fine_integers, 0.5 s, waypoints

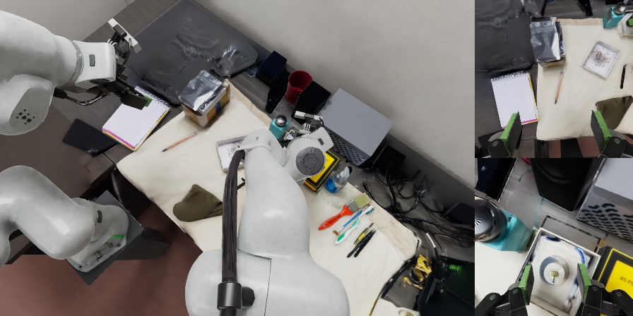R 641 9 61, 43 25 -87, 50 -87 0, 58. L 344 353 384, 44 -1 -90, -3 -100 -1, 87. Camera 224 -91 987, 24 22 -94, 67 -74 0
64126,915,6145,-28139,-7521,-7514,5795,34412,35318,38385,30591,-540,7107,8728

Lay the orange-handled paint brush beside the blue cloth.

61153,-588,9387,-28155,-7566,-7521,5827,34411,35316,38388,30591,-541,7107,8732
